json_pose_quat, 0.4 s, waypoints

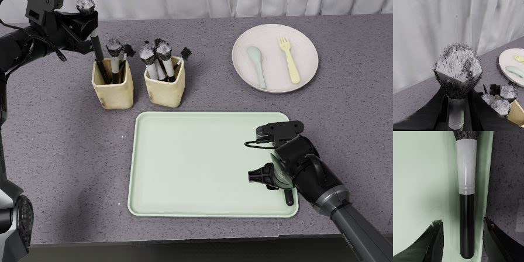R 325 -178 53, 21 -11 -97, 4 -99 12, 36. L 576 222 261, 75 -54 -37, -57 -82 3, 18. Camera 8 -2 857, 47 1 -88, 1 -100 -1
{"right": {"position": [0.325, -0.178, 0.053], "rotation": [0.059, 0.993, 0.024, 0.103], "gripper": 0.036}, "left": {"position": [0.576, 0.222, 0.261], "rotation": [0.181, 0.793, -0.240, 0.530], "gripper": 0.018}}

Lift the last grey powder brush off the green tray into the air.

{"right": {"position": [0.327, -0.183, 0.051], "rotation": [0.073, 0.992, 0.025, 0.103]}, "left": {"position": [0.576, 0.223, 0.261], "rotation": [0.180, 0.793, -0.241, 0.530], "gripper": 0.000}}
